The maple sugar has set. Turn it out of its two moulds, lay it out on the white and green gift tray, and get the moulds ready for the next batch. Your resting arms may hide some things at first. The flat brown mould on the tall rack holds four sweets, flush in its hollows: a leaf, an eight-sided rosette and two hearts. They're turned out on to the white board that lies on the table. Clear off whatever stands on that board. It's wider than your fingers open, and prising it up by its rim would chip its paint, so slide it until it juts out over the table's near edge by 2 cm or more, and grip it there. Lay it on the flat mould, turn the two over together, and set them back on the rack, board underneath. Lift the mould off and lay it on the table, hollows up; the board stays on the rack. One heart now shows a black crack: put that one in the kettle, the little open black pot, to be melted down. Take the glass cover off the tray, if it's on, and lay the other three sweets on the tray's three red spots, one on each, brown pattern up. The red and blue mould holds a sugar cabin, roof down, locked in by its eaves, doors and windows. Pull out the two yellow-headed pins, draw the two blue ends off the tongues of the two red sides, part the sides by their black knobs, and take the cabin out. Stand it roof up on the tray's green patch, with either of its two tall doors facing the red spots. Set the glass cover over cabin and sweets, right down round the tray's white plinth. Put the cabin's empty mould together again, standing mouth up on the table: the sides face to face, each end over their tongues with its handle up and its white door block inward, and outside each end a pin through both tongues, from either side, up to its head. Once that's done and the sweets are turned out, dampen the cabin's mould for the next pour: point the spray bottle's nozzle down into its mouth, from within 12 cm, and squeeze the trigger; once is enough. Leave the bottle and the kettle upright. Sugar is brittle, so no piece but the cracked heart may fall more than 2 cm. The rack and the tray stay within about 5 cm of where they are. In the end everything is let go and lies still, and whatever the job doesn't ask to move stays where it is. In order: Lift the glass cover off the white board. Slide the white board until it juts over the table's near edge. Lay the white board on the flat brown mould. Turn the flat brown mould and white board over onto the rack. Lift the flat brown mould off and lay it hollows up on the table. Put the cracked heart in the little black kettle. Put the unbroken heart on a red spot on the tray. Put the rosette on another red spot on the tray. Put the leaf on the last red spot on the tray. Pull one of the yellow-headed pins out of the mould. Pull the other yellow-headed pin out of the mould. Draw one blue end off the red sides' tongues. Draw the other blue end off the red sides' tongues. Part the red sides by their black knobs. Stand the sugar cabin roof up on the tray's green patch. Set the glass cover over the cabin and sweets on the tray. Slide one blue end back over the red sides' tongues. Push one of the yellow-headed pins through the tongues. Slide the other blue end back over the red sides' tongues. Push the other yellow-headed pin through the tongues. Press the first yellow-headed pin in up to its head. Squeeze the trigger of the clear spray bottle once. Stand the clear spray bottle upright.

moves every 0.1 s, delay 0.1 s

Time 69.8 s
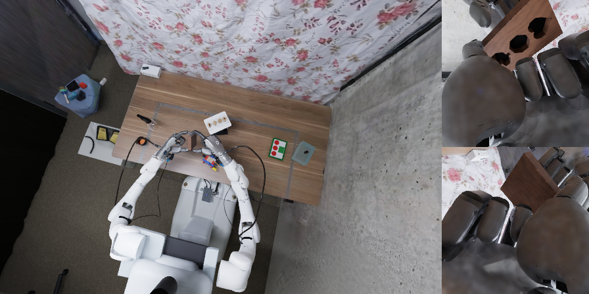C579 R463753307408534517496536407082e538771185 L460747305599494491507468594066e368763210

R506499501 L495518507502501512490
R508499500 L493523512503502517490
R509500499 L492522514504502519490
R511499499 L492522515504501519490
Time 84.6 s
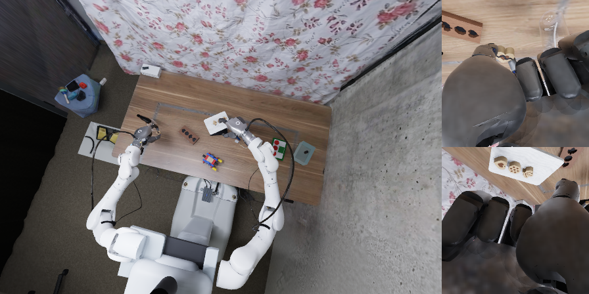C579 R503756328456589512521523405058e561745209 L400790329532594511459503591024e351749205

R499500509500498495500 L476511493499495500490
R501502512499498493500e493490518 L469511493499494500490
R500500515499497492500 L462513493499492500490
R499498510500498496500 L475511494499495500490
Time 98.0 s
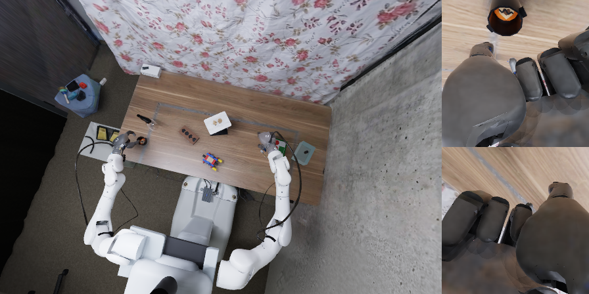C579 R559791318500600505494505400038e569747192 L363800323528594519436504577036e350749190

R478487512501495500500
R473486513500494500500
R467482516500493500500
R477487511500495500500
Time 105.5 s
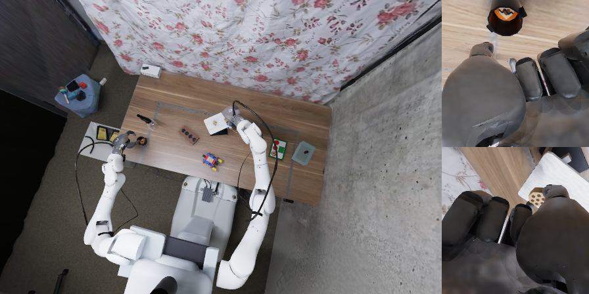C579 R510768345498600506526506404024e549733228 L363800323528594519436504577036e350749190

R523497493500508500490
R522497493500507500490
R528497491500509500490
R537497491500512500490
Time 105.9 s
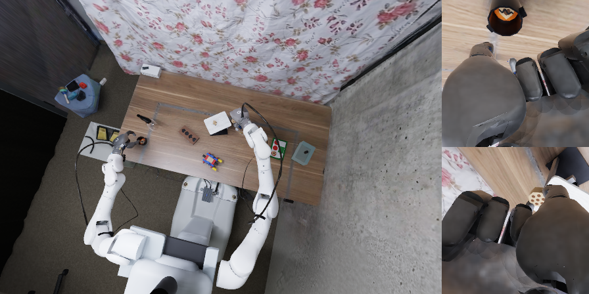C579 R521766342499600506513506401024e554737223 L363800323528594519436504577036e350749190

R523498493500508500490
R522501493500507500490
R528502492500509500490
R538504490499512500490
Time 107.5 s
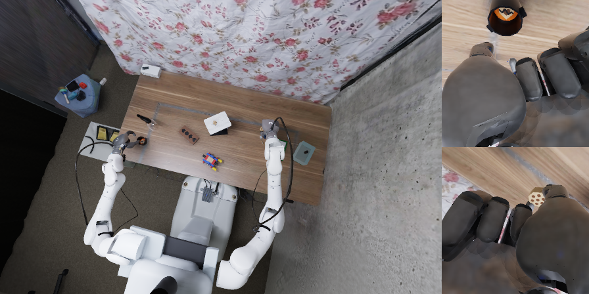C579 R564776332502600507466507406024e562747206 L363800323528594519436504577036e350749190

R519519493499506500490
R518519494500506500490
R522522494500507500490
R527529490499509501490
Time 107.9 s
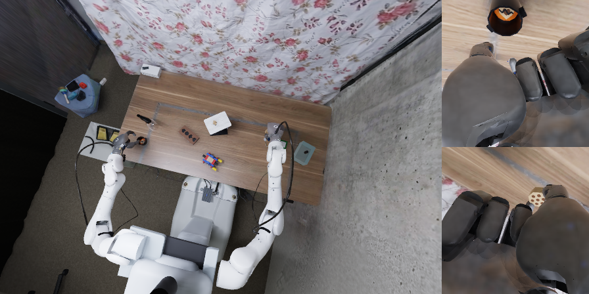C579 R573783330503600507457507410024e562749203 L363800323528594519436504577036e350749190

R518520493499506500490
R518520494499506500490
R521523494500507500490
R526529491499509500490
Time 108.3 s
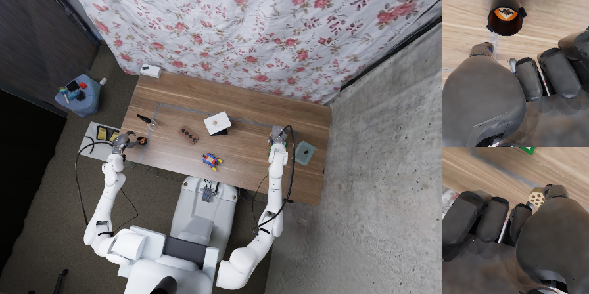C579 R581791327504600506449507414024e562751200 L363800323528594519436504577036e350749190

R516521493499506500490
R515520494500505501490
R520524494500507501490
R525531491499509500490
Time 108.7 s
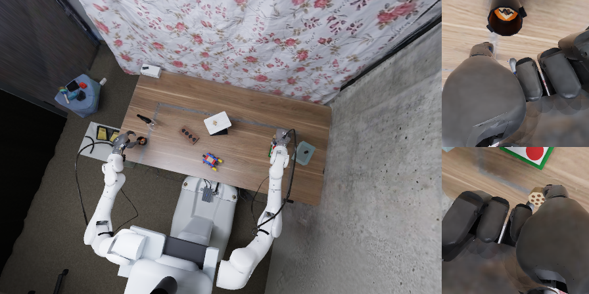C579 R589799325504600506441507420024e561752199 L363800323528594519436504577036e350749190

R515521494499505500490
R508525496499503501490
R507532497500503500490
R506533496499503500490
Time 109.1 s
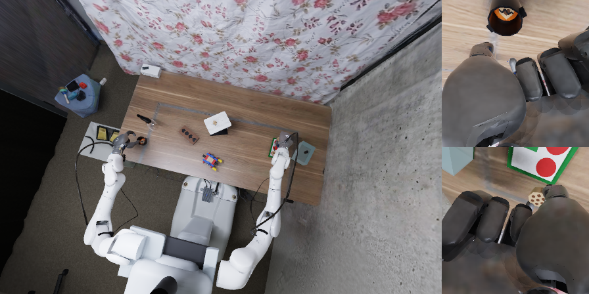C579 R596809324504600506435507424024e559754199 L363800323528594519436504577036e350749190

R502535496
R499536498
R497524499499500501520
R496511499499500501520
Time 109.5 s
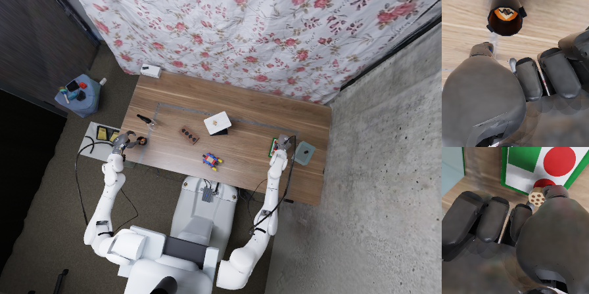C579 R598821323504600505433507426024e556755201 L363800323528594519436504577036e350749190

R499500501500500500516
hold
R498501500
R498501500
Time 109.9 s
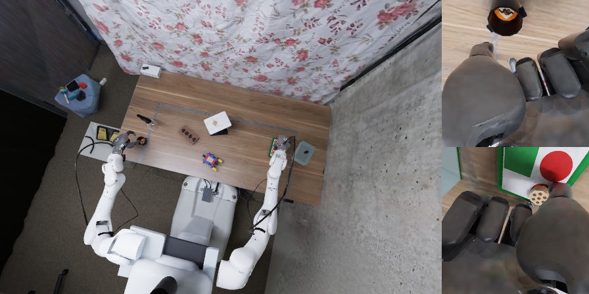C579 R598822323504600505433506426038e556755201 L363800323528594519436504577036e350749190

hold
R499487500
R499474500
R502462501e503500496
R503459500e503499497
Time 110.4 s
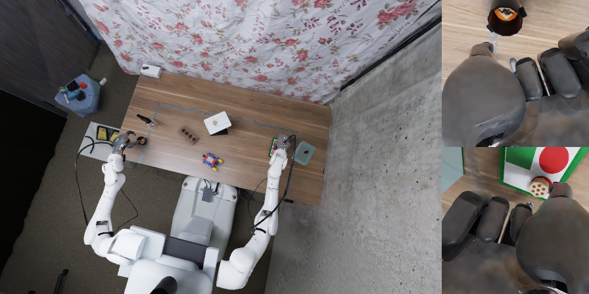C579 R597816323504600504434505425038e557755201 L363800323528594519436504577036e350749190

R501474501
R501490501
hold
R502500499
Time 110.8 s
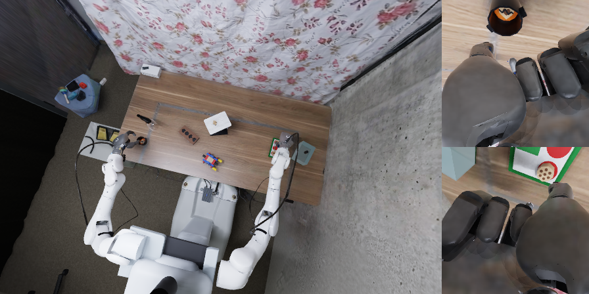C579 R597808323504600505434506426038e557755200 L363800323528594519436504577036e350749190

R502500499
hold
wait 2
R487494503500496500500
R473488505500492500500
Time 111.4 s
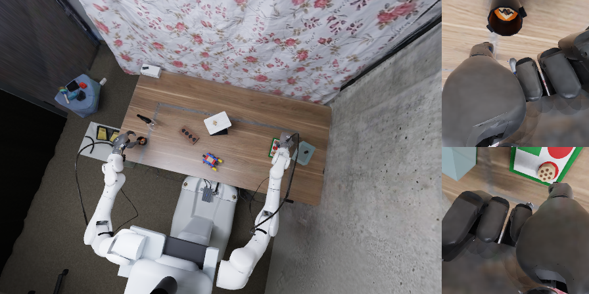C579 R597807323504600505434506425038e558755200 L363800323528594519436504577036e350749190

R477489506500493500500
R476490506500492500500
R471487506500491500500
R464483508501490500500
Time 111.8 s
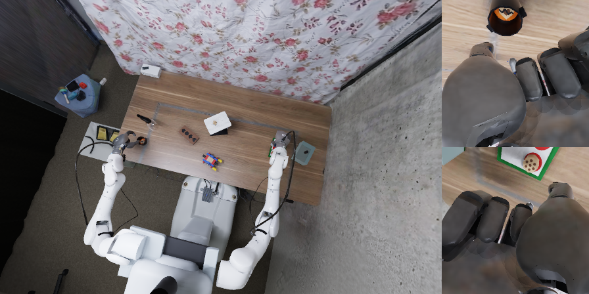C579 R588803324503600505442506419038e558755199 L363800323528594519436504577036e350749190

R476490505500493500500
R477490505500493500500
R472487506500491500500
R464482509501489500500
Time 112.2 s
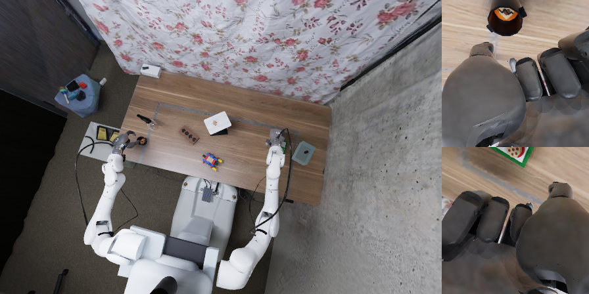C579 R577799326503600505451505413038e558754199 L363800323528594519436504577036e350749190

R477488506501493499500
R477488506500494500500
R470486507500492500500
R463482510501489500500
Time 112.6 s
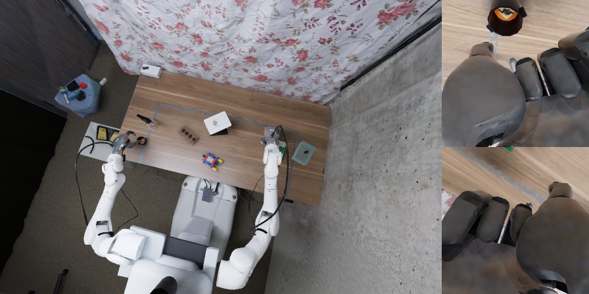C579 R568794328502600505460505409038e558754201 L363800323528594519436504577036e350749190

R475488506500493500500
R476489505500493500500e493500508
R470486507500491500500e492500510
R464481509501490501500
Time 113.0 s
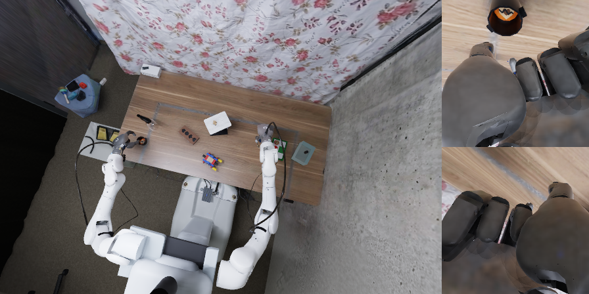C579 R557789330502600505471505404038e557753203 L363800323528594519436504577036e350749190

R478486507501494500500
R476488506501493500500
R470487506500491500500
R463483508500489500500
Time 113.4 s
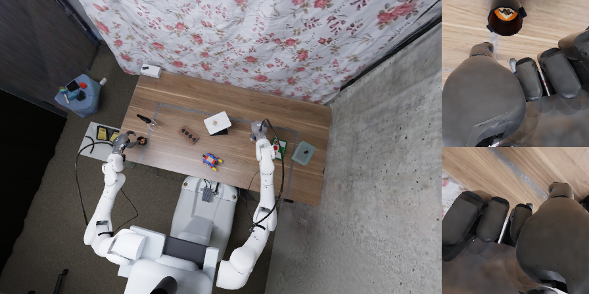C579 R547784332501600505481505402038e555752207 L363800323528594519436504577036e350749190

R476488506500493500500
R477488506501493500500
R471487506500492500500
R462483508500490500500
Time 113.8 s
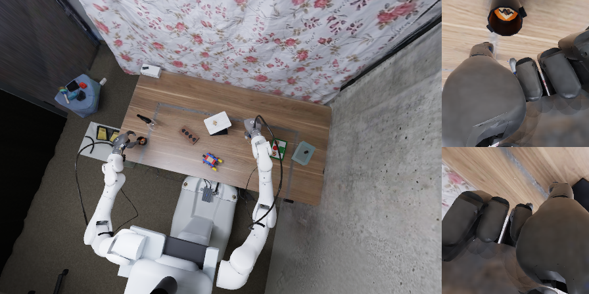C579 R537779334501600505491505401038e554750211 L363800323528594519436504577036e350749190

R475488506500493500500
R477489505500493500500
R472487506500491500500
R463483508501489500500
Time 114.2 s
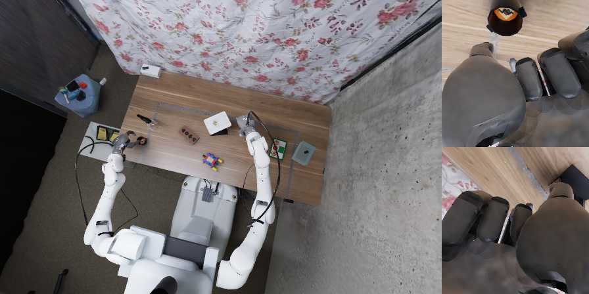C579 R526775336500600505502505400038e552747216 L363800323528594519436504577036e350749190

R476488505500494500500
R477489505500494500500
R471487506500491500500
R463483507500489500500
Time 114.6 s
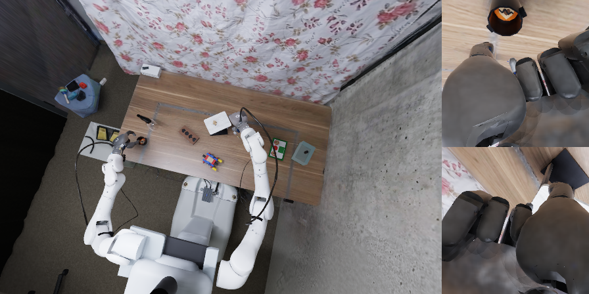C579 R516770338499600505513505401038e550743221 L363800323528594519436504577036e350749190

R476488505500493500500
R477488505500494500500
R472487506500492500500
R465483507501490500500
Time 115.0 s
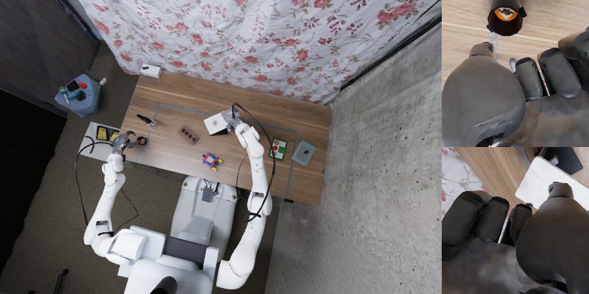C579 R506765341499600505523505403038e546738227 L363800323528594519436504577036e350749190

R478489505501493500500
R482493504500495500500
R481496504499495500500
R477494504500494500500
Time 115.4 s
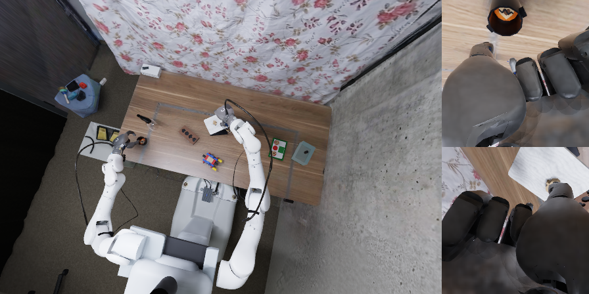C579 R497761342498600505532505405038e543733231 L363800323528594519436504577036e350749190

R484496503501495500500
R490502501500497500500
R494506500
R494507500
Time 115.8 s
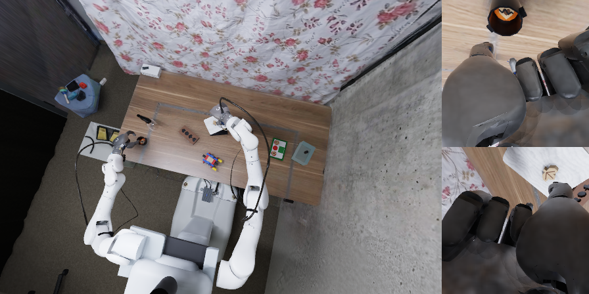C579 R492761343498600505537505407038e541731234 L363800323528594519436504577036e350749190

R495507501500498500500
R495509500
R496508500
R495505500
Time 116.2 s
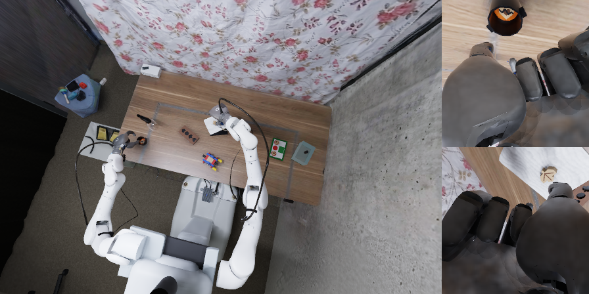C579 R491764344497600504538505408038e540731234 L363800323528594519436504577036e350749190

R496504499
R497502499
R497501500
R498500500
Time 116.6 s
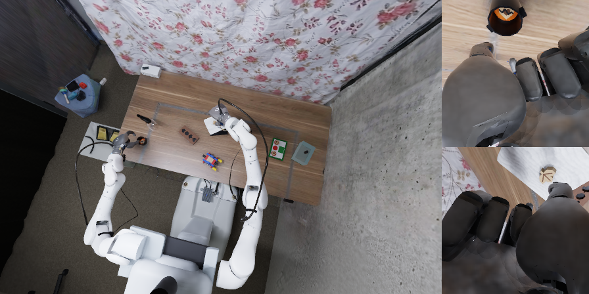C579 R491765344497600504538505408038e540731234 L363800323528594519436504577036e350749190

R498500500
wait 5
R499510500
R500521500
R501531499
R502534498
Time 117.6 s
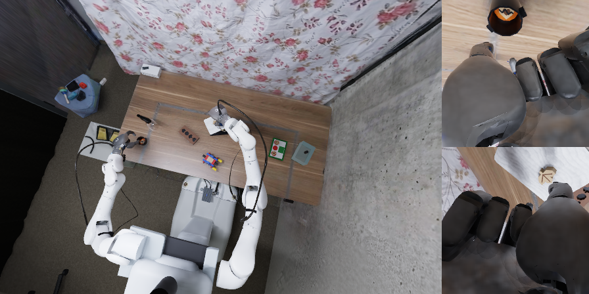C579 R490769344497600505539506408038e540733233 L363800323528594519436504577036e350749190

R502529498500501499495
R502525498500501500495
R501516499
R502510499
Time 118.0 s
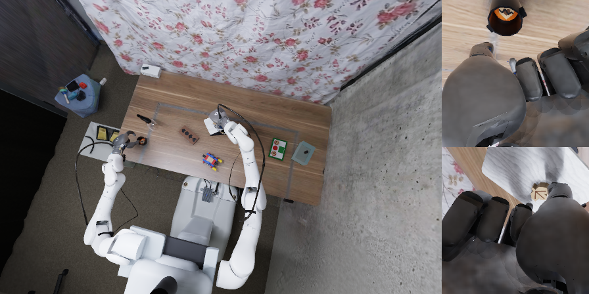C579 R490779344497600506538506408036e539736231 L363800323528594519436504577036e350749190

R502504500499501499466
R502502500499501499466
R502502500500500500477
R502502499500500500477
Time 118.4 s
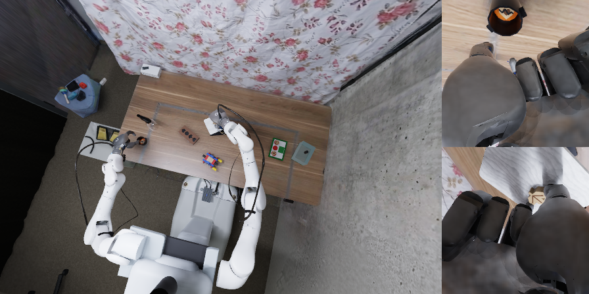C579 R490780344497600505538506408027e539736231 L363800323528594519436504577036e350749190

R502502499500500500477
R502493499
R502484500
R501474501
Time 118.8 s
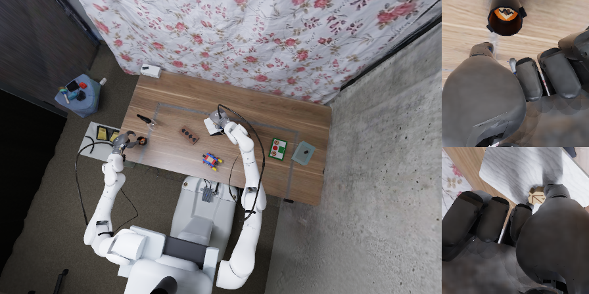C579 R490779343498600504538505408027e540736231 L363800323528594519436504577036e350749190

R499467503
R499477503
R499489502
R499497501
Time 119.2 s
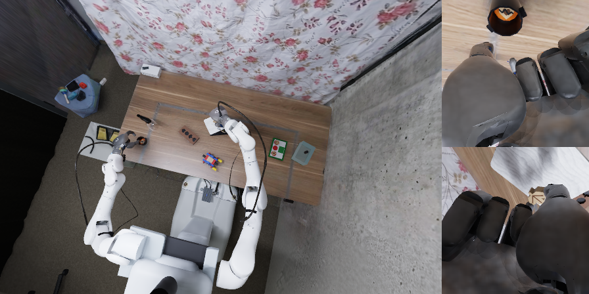C579 R490771344498600505538505408027e540734232 L363800323528594519436504577036e350749190

R499498501
R499498501
R499498501
R499498501
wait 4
R513497496498504505490
R527495492496508509490
R539496490496511511490
R538496489496511513490
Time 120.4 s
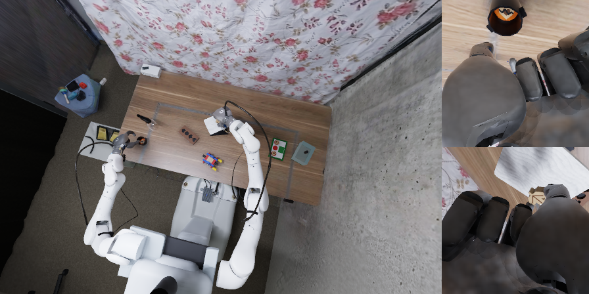C579 R496769342489599502531506405027e543736230 L363800323528594519436504577036e350749190

R527497492497508509490
R528497493497508509490
R530495490496509511490
R529498492497508508490
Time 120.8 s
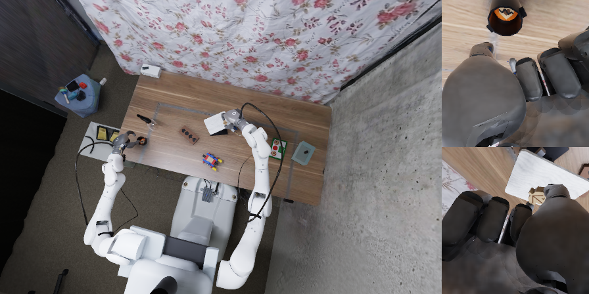C579 R507766339474597500518505402027e548741224 L363800323528594519436504577036e350749190

R528498492497508508490
R530497490496509511490
R529499492497508508490
R529501492497509506490
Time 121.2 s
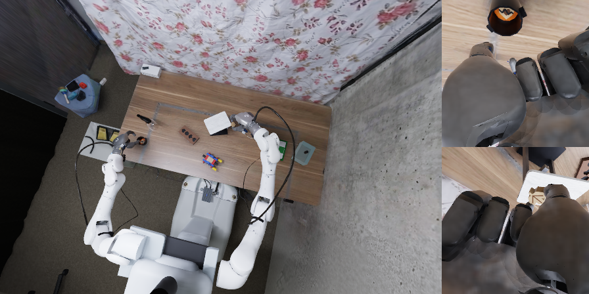C579 R519765336461592499506502400027e551744219 L363800323528594519436504577036e350749190

R531501489496511508490
R529502491496510506490
R529504491497511505490
R530504490497513505490
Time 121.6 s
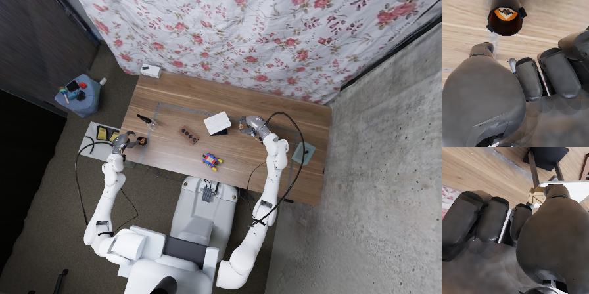C579 R530765333453588501492497400027e554747213 L363800323528594519436504577036e350749190

R527506490496511504490e511506482
R526508490496512502490e511505482
R530511490496514500490
R522511491497510500490
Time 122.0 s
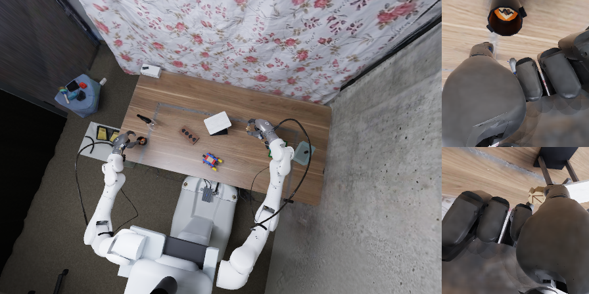C579 R541766329449586506474491404027e557750207 L363800323528594519436504577036e350749190

R523511491496511500490
R528513490495515499490
R520511492497511498490
R518512493497511497490
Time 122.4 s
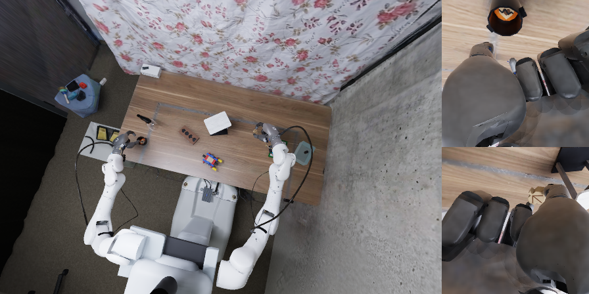C579 R551771326451586510458487410027e557753202 L363800323528594519436504577036e350749190

R523516492495515496490e504503489
R525521490494516494490e504502490
R523523490494515492490
R520524491494516493490
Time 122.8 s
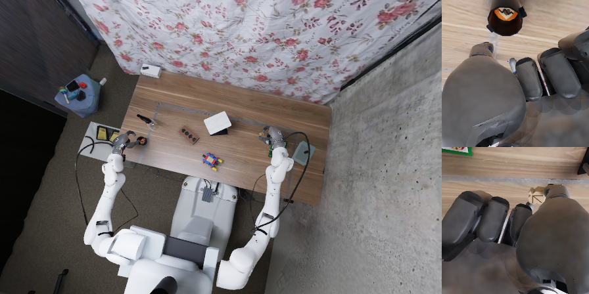C579 R562777324459590515438485423027e558755199 L363800323528594519436504577036e350749190

R519525491493516493490
R517525492493515492490
R517524493494515492490
R517524493494515493490
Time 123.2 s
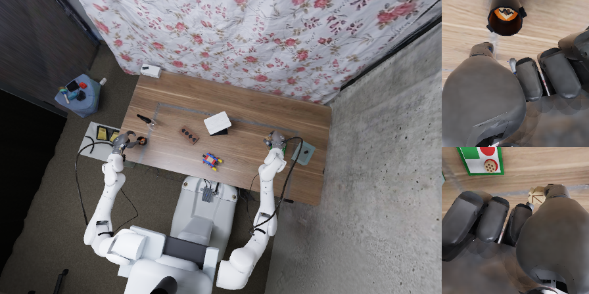C579 R572786320474595515420487441027e556756200 L363800323528594519436504577036e350749190

R518524493493515493490e496494514
R519524494493515492490e496492517
R521523494493515491490
R520524493493515492490
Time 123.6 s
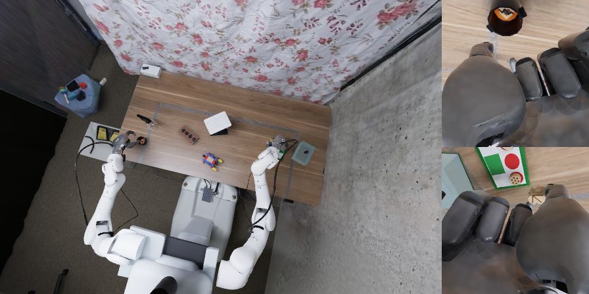C579 R581794318487598512408493462027e553754206 L363800323528594519436504577036e350749190

R520524493493515492490
R520526493493516492490
R521527494494516492490
R512518496496509496490e473496519
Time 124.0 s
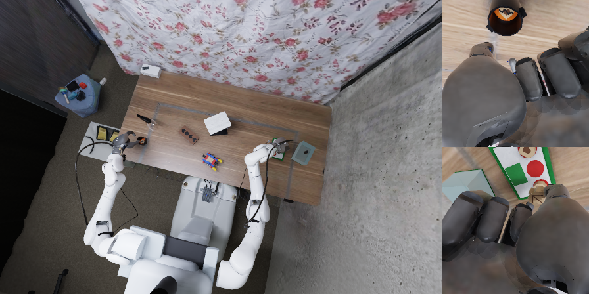C579 R590804315501600505401501485027e545751216 L363800323528594519436504577036e350749190

R507522496497505498490e474499513
R508532496498506498490
R504531494497505500490
R500527496498502501490
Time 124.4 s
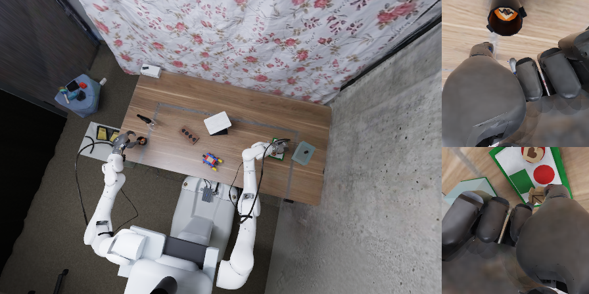C579 R594814314506600501400506493027e535749223 L363800323528594519436504577036e350749190

R502528500
R499523498499500501520
R499510497499501501520
R501500500500500500516
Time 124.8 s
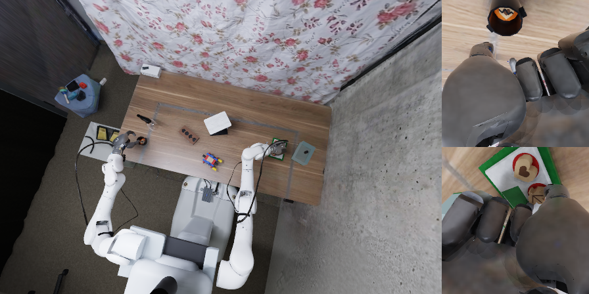C579 R594822314505600500400505494033e531747225 L363800323528594519436504577036e350749190

hold
hold
hold
hold
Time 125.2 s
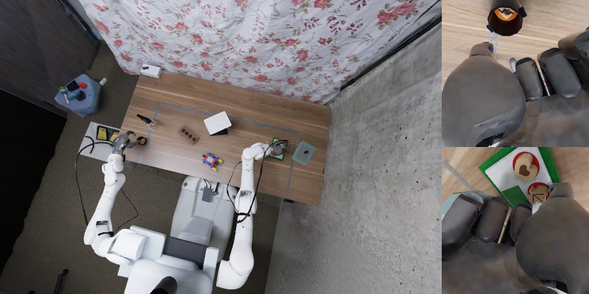C579 R594822314505600500400505494040e531747225 L363800323528594519436504577036e350749190

R500487500
R500473500
R502461502
R501459503e506503495
R500474502e500502498
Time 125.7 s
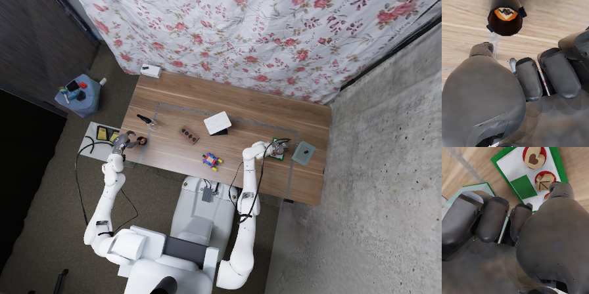C579 R595811313505600499400505494040e535749223 L363800323528594519436504577036e350749190

R498495501
R499504498
R500501500
hold
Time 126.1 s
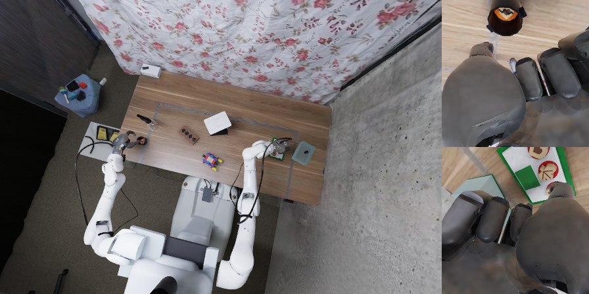C579 R595808314506600500400506494040e535750222 L363800323528594519436504577036e350749190

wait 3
R486499497500496505500
R473498494500492511500
R469497491500490512483
R467497491500490512483
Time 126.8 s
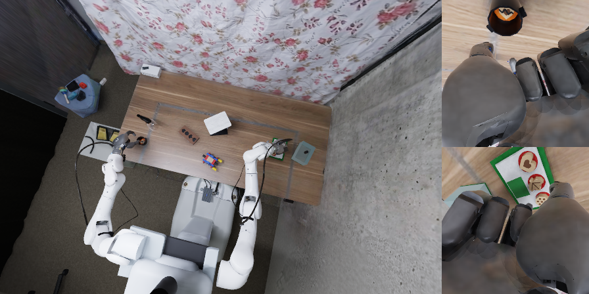C579 R587807312494600500401494487037e538753218 L363800323528594519436504577037e350749190

R475498494500492508494e502513484
R476498493500493508500e498512485
R469500491500493511500
R470500491501493510500
